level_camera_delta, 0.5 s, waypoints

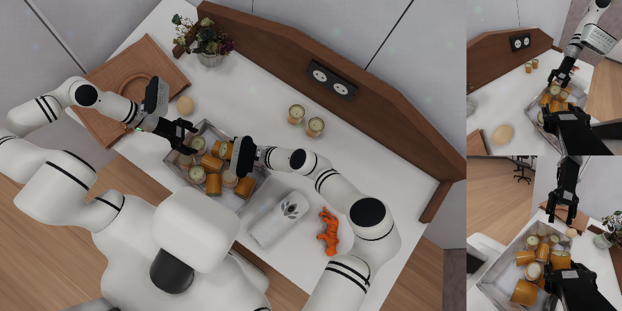R -11 997 295, -51 79 34, 19 -28 94, 51. L -122 943 312, 66 74 -10, 1 -14 -99, 60. Camera 1118, -1 96 27, 100 1 0

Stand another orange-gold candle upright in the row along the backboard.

R535480475510536526487 L530490470486471469501
